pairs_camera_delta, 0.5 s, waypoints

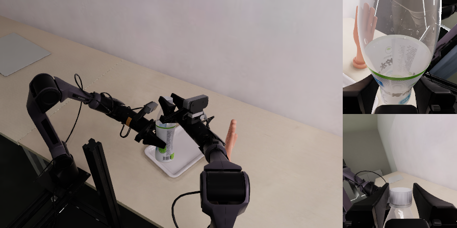R -10 -48 950, -61 -65 46, 73 -23 65, 45. L -19 91 1008, 83 51 -20, -40 31 -86, 59. Camera 970, -1 -72 -69

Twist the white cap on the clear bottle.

R: position x=-1 y=+2 z=-1 rotation rx=-0.4 ry=+3.5 rz=+1.2 grip=+11 | L: position x=+1 y=+1 z=+1 rotation rx=+1.2 ry=-3.6 rz=-1.6 grip=-4
